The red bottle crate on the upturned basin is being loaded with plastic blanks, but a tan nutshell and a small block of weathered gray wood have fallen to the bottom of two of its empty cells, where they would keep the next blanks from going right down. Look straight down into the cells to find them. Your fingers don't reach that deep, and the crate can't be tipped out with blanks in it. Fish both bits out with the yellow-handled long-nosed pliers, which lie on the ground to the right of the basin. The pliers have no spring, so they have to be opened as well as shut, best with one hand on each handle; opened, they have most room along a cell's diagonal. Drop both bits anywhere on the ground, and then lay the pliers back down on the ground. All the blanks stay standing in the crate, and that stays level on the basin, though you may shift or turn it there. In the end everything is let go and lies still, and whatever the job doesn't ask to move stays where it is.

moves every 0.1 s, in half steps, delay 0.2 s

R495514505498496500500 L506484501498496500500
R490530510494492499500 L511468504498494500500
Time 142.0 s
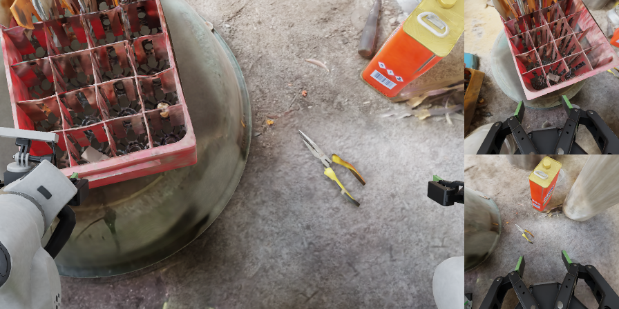C575 R616765311500589547600499502088e606721162 L438762309500587549600500500088e457722160

R484550519492486498493 L521448506496490499500
R483556523490484498493 L525442509494488497500
R483558523490484498491 L527438509493486496500
R483556523491484496500 L526440511493484496500
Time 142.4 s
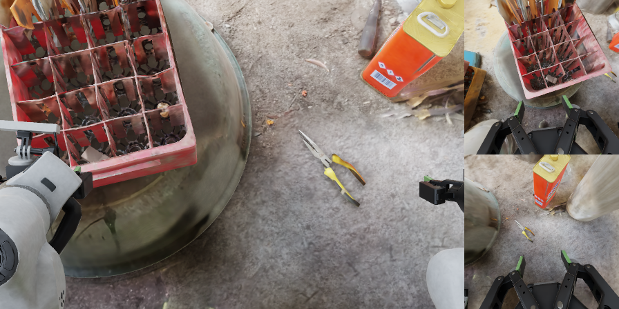C575 R613774314498591541599498511080e608717167 L441753311497588548600499507088e458720163

R483556523493482496493 L530444512492482498500
R483558523491482496500 L535444511492482498500
R483558523490484498492 L538448512491480496500
R483558525490484498500 L538454514491478494500
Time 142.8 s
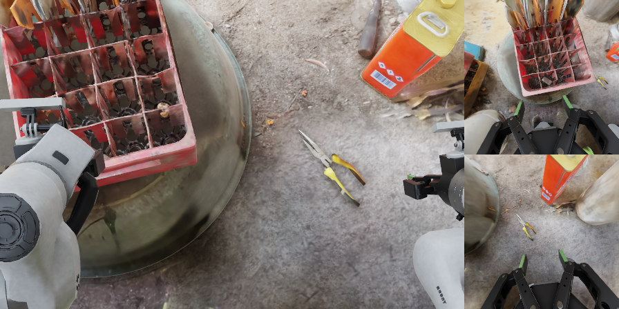C575 R610785318496594535597496522074e611710176 L447742313494590543598498518088e461715168

R483556525490484498492 L538464514491480496493
R483556523490484498500 L538466514493480496493
R481556525490484498493 L537472511493480496492
R481558525490484498500 L535476511493482496500
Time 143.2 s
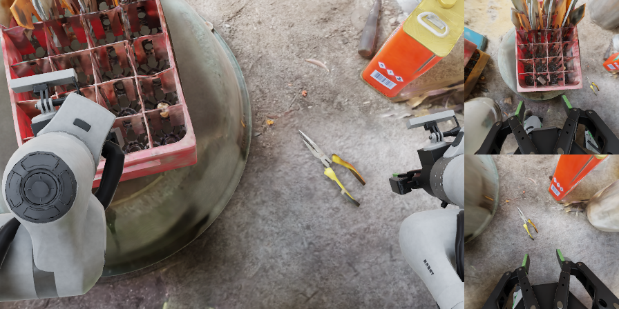C575 R606797322494596527594496534065e614703190 L454733315491592537594496533083e465709176

R481558525490484498493 L534482513491482496495
R483556523492484498495 L536482513493482496500
R483556523492484498492 L536484513492480498495
R484558521492484498500 L538486512493480496500
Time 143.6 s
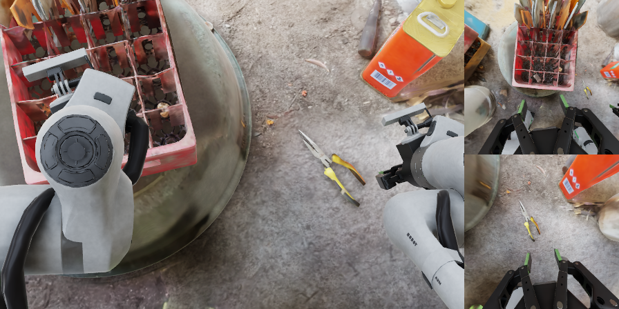C575 R602811326493598518588498547056e613697208 L462728318488595530588496547075e468705185

R484560521492486498494 L537486511491480496495
R486560520492488498500 L536484513491480496500
R489560516494490499493 L538484514493480496494
R489560516494492499500 L538484514493480496500
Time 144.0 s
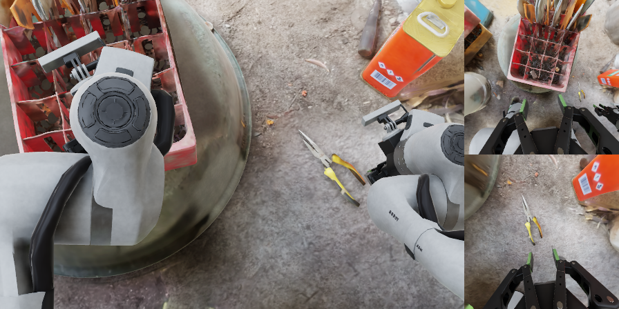C575 R599822329494599512584499555049e611695222 L469726320487596524581496559071e469702192

R494558511496494499493 L533486510493482496493
R494548509498496500500 L529488510492486498500
R496538507500496500500 L525490509494490499500
R497520506 L514494503498494500500
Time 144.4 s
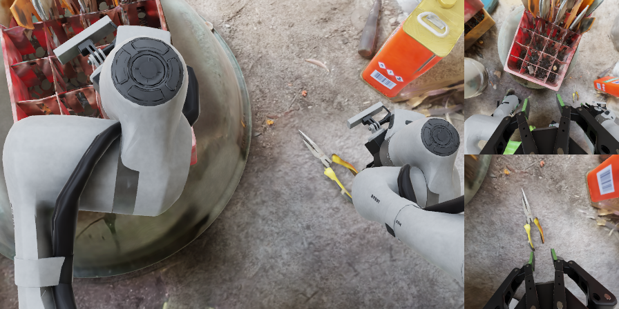C575 R597835332494600507580500559041e606696236 L476723323487598517572498569064e470699200

R499518504 L507494504498494500500
R500516502 L508496502498492500500
R500522502 L513496505496494499500
R500520502 L511496504498496500500
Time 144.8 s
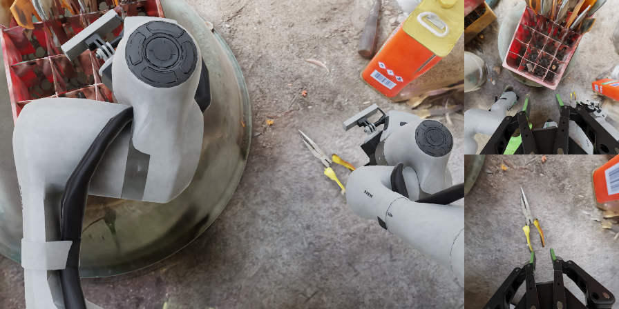C575 R597839332494600507580500560039e604697241 L479722324487598514568499573063e470698204

R500516502 L507496504498496500500
R500512502 L508496502498494500500
R497514504 L508496502
R497514504 L507496504498496500500
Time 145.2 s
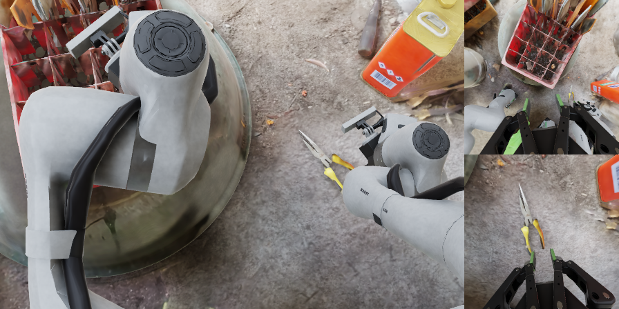C575 R597843332494600507580500560039e603698244 L481721324487598513565499576063e469697207

R497508504 L504498503
hold
hold
hold
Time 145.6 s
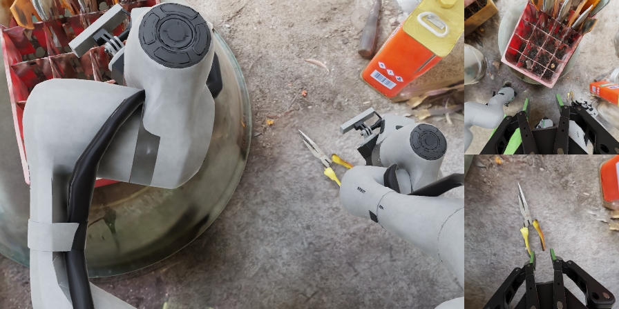C575 R597845332495600507580500560039e602699246 L482721325487599511564499577063e469697209

hold
R500510500 L506502491502504492500
R500518500 L512504482503506484500
R502534500500500500495 L516508471507510473494
R502540500500500500495 L521510465510512467494
R502536502 L523514464511514465493
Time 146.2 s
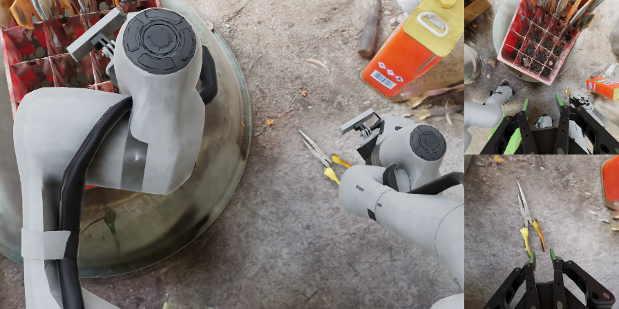C575 R597847332494600507580501561039e601699248 L484721323495599513566494575062e469698205

R501530504 L521514463510514467500
R502524502 L523512466511512465500
R502522502 L523510466511512465500
R502518502 L523510466509514465500
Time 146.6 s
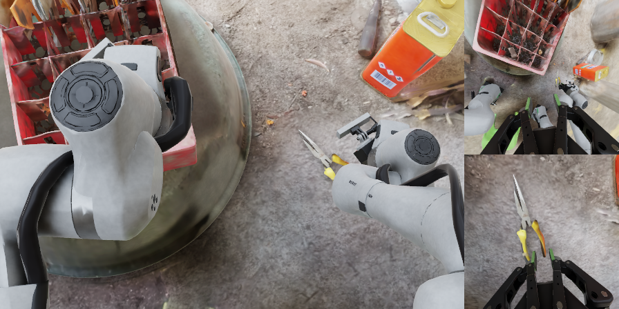C575 R597854332494600507580501561034e599702254 L489723315520596519568473568054e468701192

R500514502 L525512466509514467500
R502514500 L523510468511512465494
R502514502 L521510465511512465494
R502512502 L523510464511512465493
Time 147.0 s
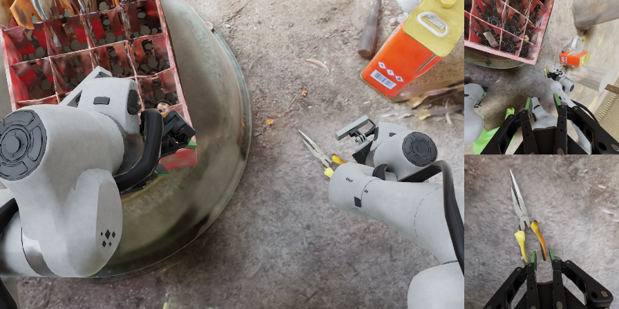C575 R597858332494600507580501561034e598703258 L494724308544587521565452559054e464706181

R502510502 L523510466509514465500
R502506502 L514506480506508481500
R502504502500500500466 L510504482505506483500
R500502502500500500466 L514500482508506481500
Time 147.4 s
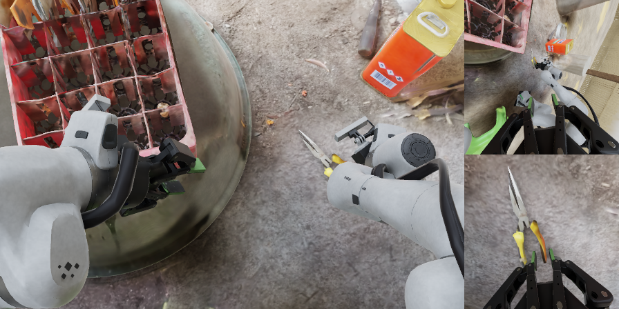C575 R597860332494600507580501561034e597704259 L498727301566572521556434550046e460712172

R500502500500500500469 L515506476507508477500
R500502500500500500478 L507506487505504487500
R502502500500500500487 L508500491504504491500
R502502500500500500488 L506500491504504489500
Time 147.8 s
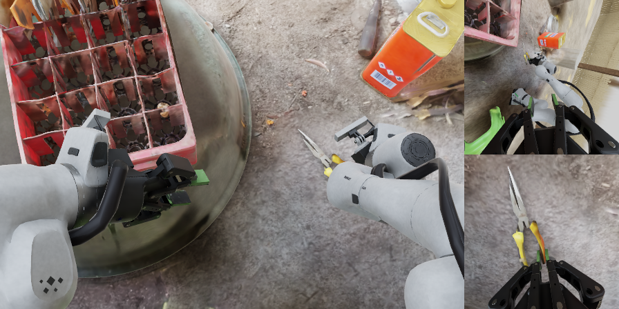C575 R597860332494600507580501561012e597705260 L500727298574564521550427546046e458714168

R502502500500500500488 L507504485503504486500
R500502500500500500488 L507504485503504486500
L511502488505504487500
L508502491504504489500
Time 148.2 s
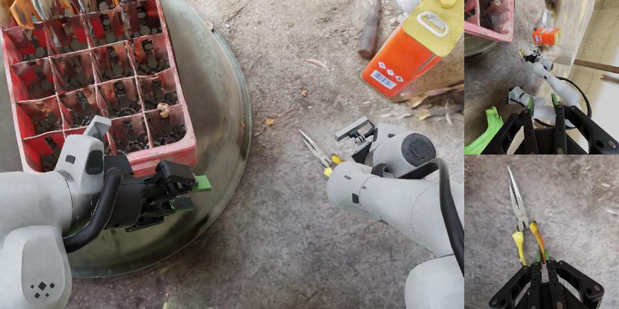C575 R597860332494600507580501561012e597705260 L502727295580557520545422543046e456716166

L503502494503502494500
hold
hold
hold
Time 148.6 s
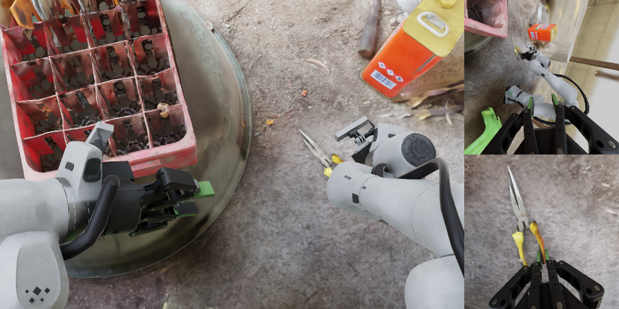C575 R597860332494600507580501561012e597705260 L503727294583553519543419541046e455717164

hold
R500490500
R500478500
R498444498
R495414495498502500490
R491390492
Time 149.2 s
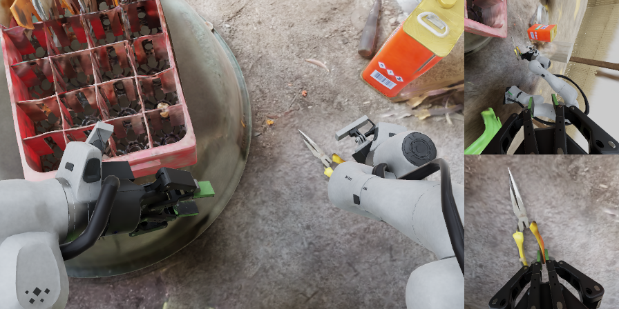C575 R597857333494600507580501561011e598703257 L503727294583553519543419540046e454718164

R494384491496502497490
R492384488495504495490
R486384487493506495490
R479386484489508494490
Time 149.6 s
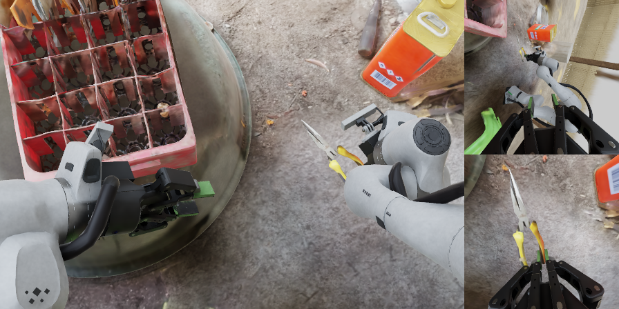C575 R595836332495600505580501559011e605697239 L503727294583553519542419540046e454718164

R476388479487508491490
R470390476486510489490
R465390473486514489490
R458396467482516486490
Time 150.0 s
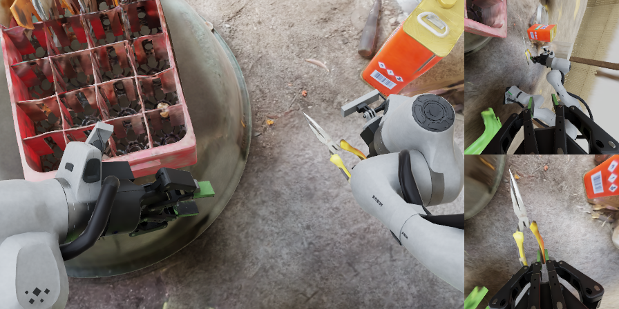C575 R590810327500600497584502554011e609695223 L503727294583553519542419540046e454718164

R454398464481516484490
R450402462479518484490
R449404461477520483490
R445406461477520483490
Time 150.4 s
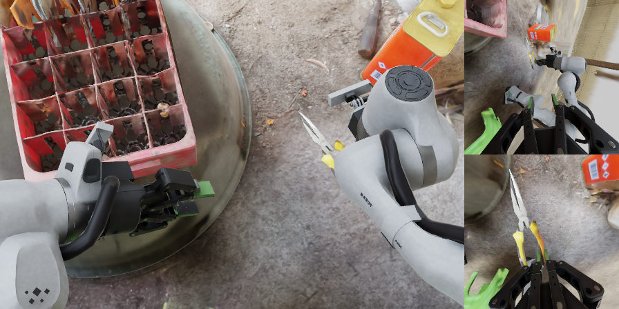C575 R581792321508599485589500545011e608695220 L503727294583553519542419540046e454718164

R442406462477520483490
R443404460477520483490
R445402461476520485490
R445402461477520483490
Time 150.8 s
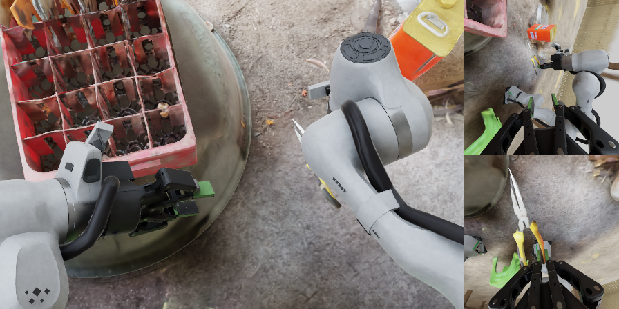C575 R567772311516592464595495530011e602696228 L503727294583553519542419540046e454718164

R445402461477522483490
R445402461477522483490
R443402460477520483490
R445402459477520483490
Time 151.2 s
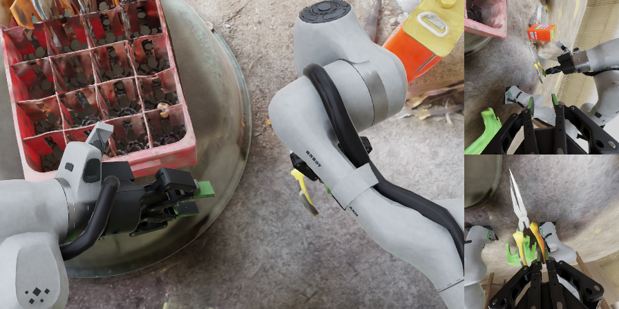C575 R557755304519584449598489519011e597697238 L503727294583553519542419540046e454718164

R443400460477520483490
R455418469482516486490
R466434477488512489490
R485466485495508493490
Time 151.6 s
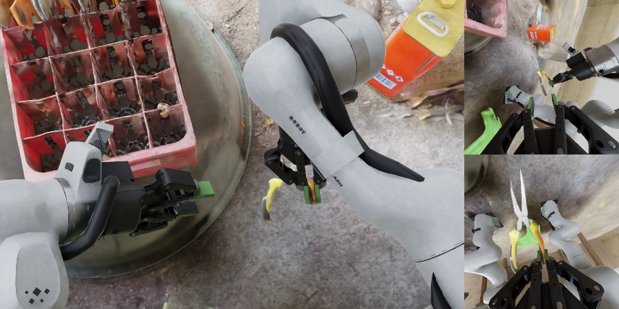C575 R545737296520571433598480508011e590701249 L503727294583553519542419540046e454718164

R498484491
R505496497
R505496497
R505494497
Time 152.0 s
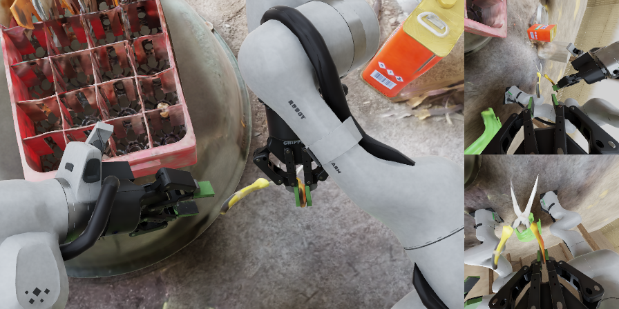C575 R541731294519568429597477505011e587704254 L503727294583553519542419540046e454718164

R505494497
R505496497
hold
hold
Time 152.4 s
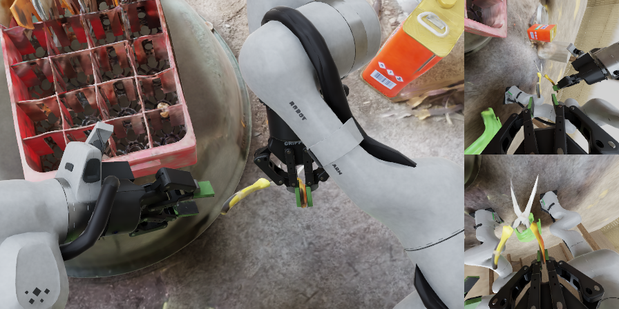C575 R541731294519568429597477504011e587704254 L503727294583553519542419540046e454718164

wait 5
L509512496500498498495
L518522491501496496495
L532532492503494494491
L535528497503496496495
L530524502
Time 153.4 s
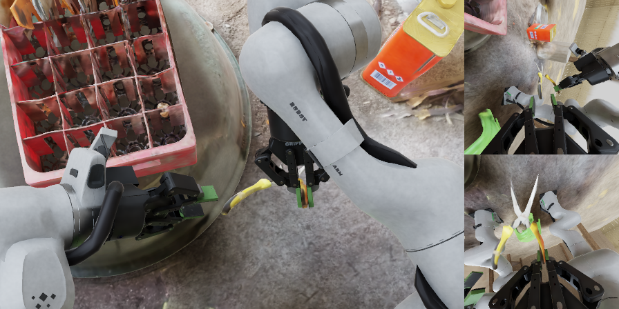C575 R541731293520568429597477504011e587703254 L505730293583551521540418540040e455720162

L516512503
L513508505500498500494
L515508505500498500494
L519510506
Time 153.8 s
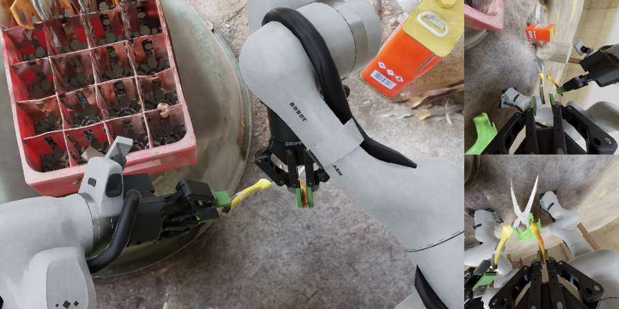C575 R541731293520568429597477504011e587703254 L510734293584550522539417540035e455722160

L515508505
L513508505
L513508505
L513508505
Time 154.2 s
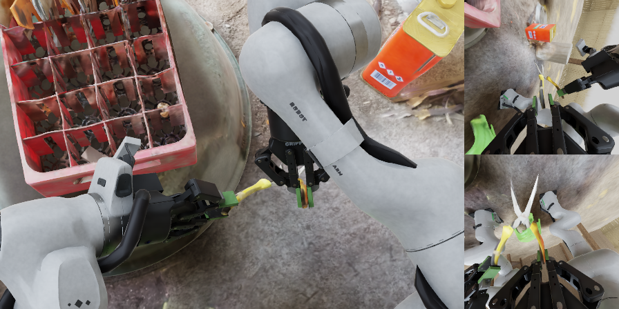C575 R541731293520568429597477504011e587703254 L513736294584550523538417540030e455722160

L509504504
L506502503500502500470
L502500502500502500470
L502500502500500500473
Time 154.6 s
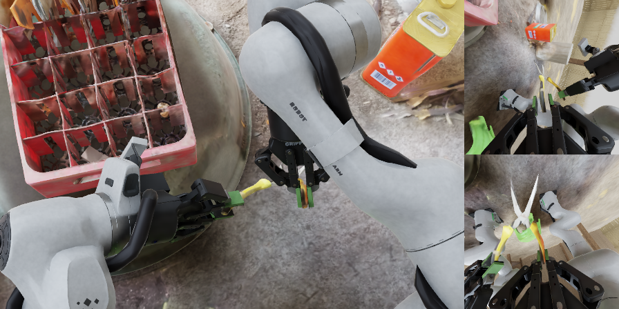C575 R541731293520568429597477504011e587703254 L515737294584550523538417540028e455722160

L502498502500500500483
L500500502500500500488
L500500502500500500488
R500498502498500500521 L500500502500500500488
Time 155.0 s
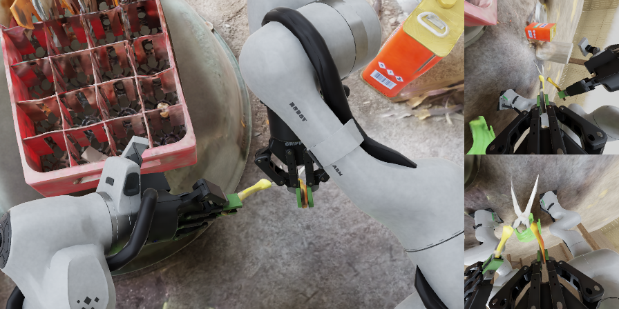C575 R541731293520568429597477504011e587703254 L515737294584550523538417540012e455722160

R500498502498500500521
R491496504506492501520 L490496500496496501490
R478496508516486503512 L480490496492492500490
R466490510524476503500 L465482489488486500490
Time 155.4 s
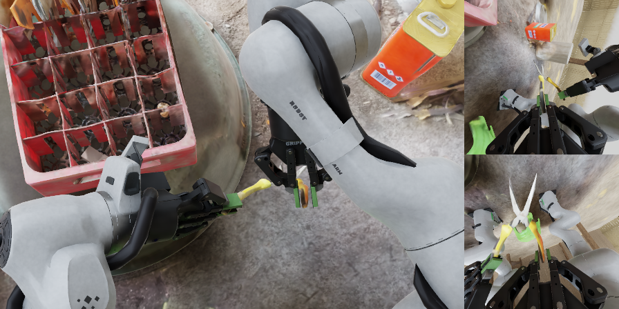C575 R541730294520568429597477505025e587704254 L515738294584550523538417541012e456722160

R459488512526472505500 L458480484485484501490
R455488520527472507500 L454478483485482501490
R453488519525472509500 L456476485484482501490
R454486517524472511500 L454476487482480500490
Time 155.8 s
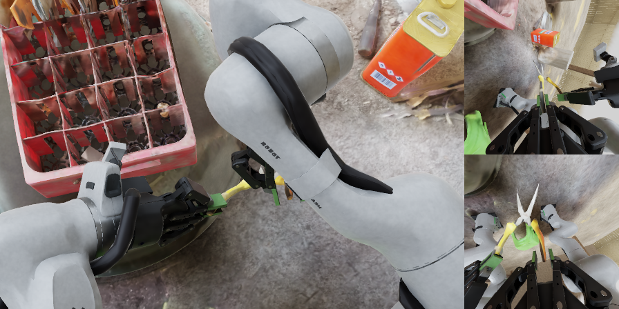C575 R534728295528579446596479518032e583704253 L508735293581553527534421552012e458725158

R452486517524472513500 L454478485481480502490
R449488519524472515500 L454476485483482503490
R450488517524472515500 L454476485482482500490
R447488518523474517500 L453476489482480500490
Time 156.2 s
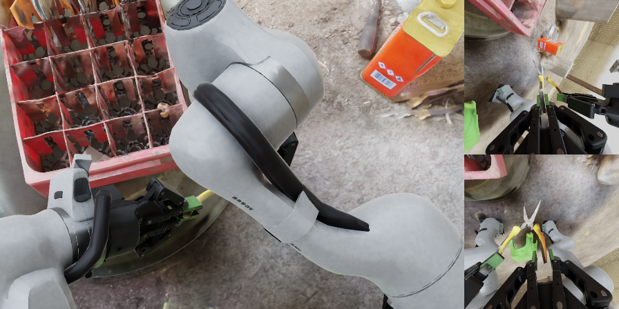C575 R523725298528590467593483534032e578705251 L499730291576557532526429566012e462727156

R447488518523474519500 L453476491484480501490
R449492523520476522500 L454478495484482501490
R447496522520476522500 L452478497482482500490
R444496524520478524500 L453480503482482500490
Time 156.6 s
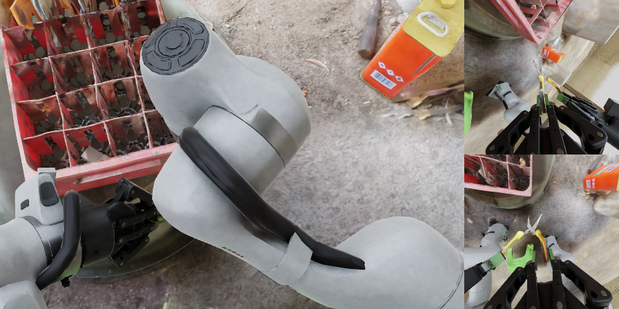C575 R512722302519597488586489549032e579703246 L489726290571562535515438577012e466727157

R444496526522480525500 L454480505484484501490
R446498528521480527500 L454484507485484501490
R444502526519482528500 L451484509485484501490
R444504528519484530500 L455484512485484501490
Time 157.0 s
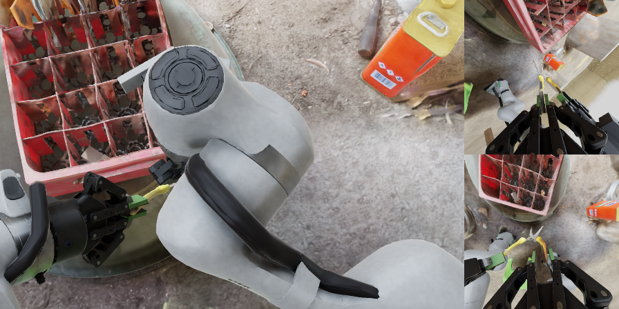C575 R499720307502600505579495562032e584700240 L479722291566566536505449586012e468723161

R445504530519484530500 L457486514485486501490
R447506532518486532500 L455488520485488501490
R444506534518488532500 L453490519487488502490
R446506536520490532500 L455490522488488500490
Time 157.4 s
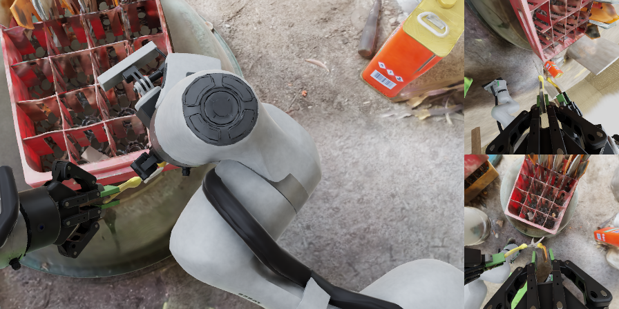C575 R487719313479596518571503571032e590697233 L469720294561571537495457590012e469717167

R448506535520492534500 L458492524490488500490
R450508535518492534500 L460494527490490500490
R452510535518492534500 L460496529490490500490
R450510539518494534500 L459496531492490500490
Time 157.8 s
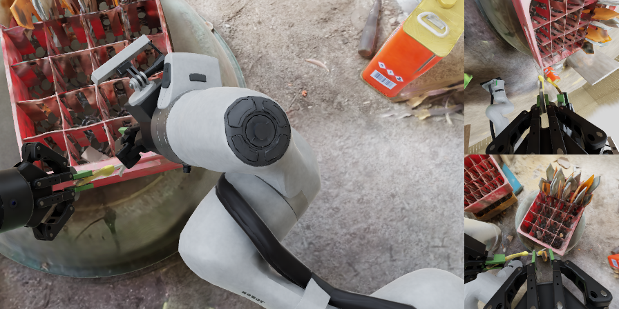C575 R476719321455584529564509576032e595696228 L460718300557574536487465593012e468711174

R451508539517496536500 L459498531492490500490
R454510536508494522500 L461498531492490500490
R457510530498492508500 L466498528492492500490
R462502529494492501500 L471496523494494501490
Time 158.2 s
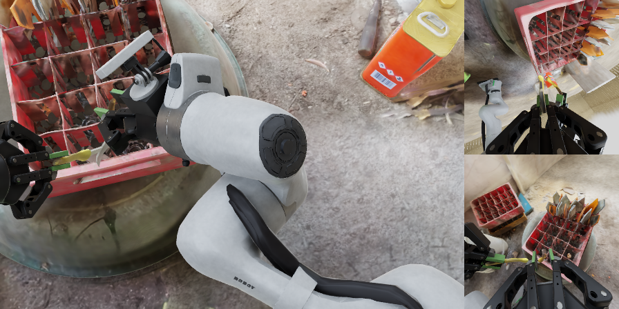C575 R466721329435567536559514580032e595696228 L452718306554576535480471594012e466706182

R480498517 L486496509
R486502509498496500500 L489498506498498500490
R484502509498496500500 L488498508498496500490
R479502514 L484498511496496501490
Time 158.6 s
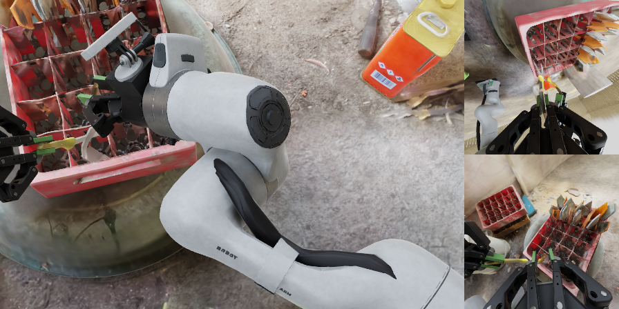C575 R460722334433567532555517582032e590697234 L447718311553578535477474594012e463703187

R481504515496498499500 L488498510
R486504509 L491496506
R488500510496496499500 L493496505498498500490
R488502510 L491498506
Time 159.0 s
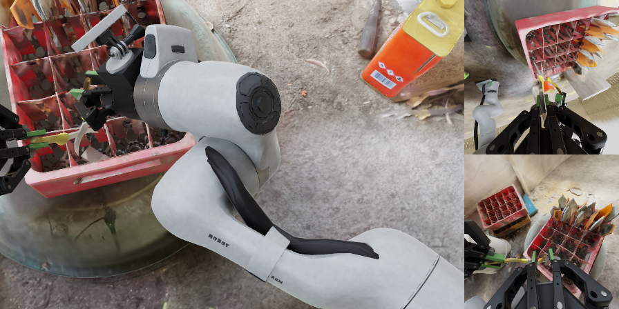C575 R457722336432567529554518582032e587699238 L444718313552578534475476594012e462701190

R488502510 L491498506496496499490
R491502506500498502468 L493498503
R496502501500498500468 L498498498
R498502502500500500471 L501498494
